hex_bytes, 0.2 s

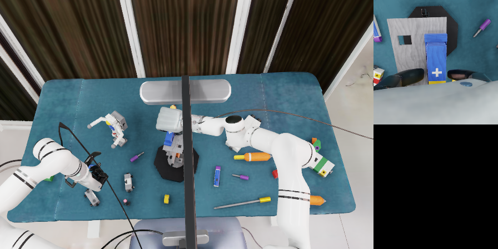R -64 1000 534, -1 100 0, -97 -1 25, 33, tips -10 96 122, -26 123 149, -24 69 86, -40 74 74, -55 78 62. L -314 982 416, 20 41 89, -15 91 -39, 47, tips -12 89 128, 3 130 151, 10 72 83, 28 75 80, 45 79 71. Camera 1238, -1 87 49, 100 1 0

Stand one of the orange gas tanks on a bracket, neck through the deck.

7F08076E27F58058039F98008008008008008008008008008008008008008008008008008008008008007CF800800800800800800800800800800800800800800800
